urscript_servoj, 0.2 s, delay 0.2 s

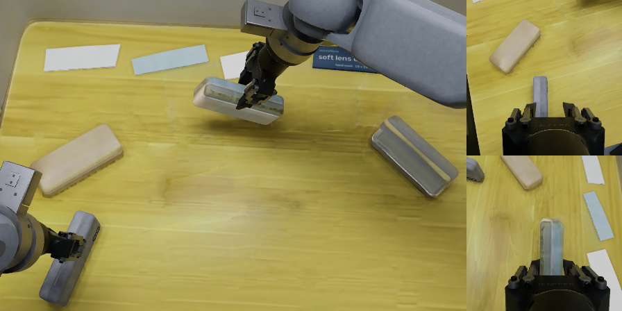R joints 8 53 -57 75 29 -41 -53, 584 -116 119, 14 36 -92, 96 -28 3, 38. L joints -64 -43 131 -122 -124 26 -19, 394 206 144, 24 -15 -96, -54 -84 -1, 48. Camera 96 21 1005, 39 -10 -91, -25 -97 0
servoj([0.1387, 0.9256, -0.9902, 1.3062, 0.5008, -0.7238, -0.9218]) # right
rq_move(160) # right
servoj([-1.1240, -0.7586, 2.2914, -2.1368, -2.1676, 0.4535, -0.3379]) # left
rq_move(136) # left

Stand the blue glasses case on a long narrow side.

servoj([0.4414, 1.2271, -1.4833, 1.1549, 0.6968, -0.7250, -0.9386]) # right
rq_move(255) # right
servoj([-1.2339, -0.7154, 2.4536, -2.1924, -2.0794, 0.4236, -0.2761]) # left
rq_move(103) # left
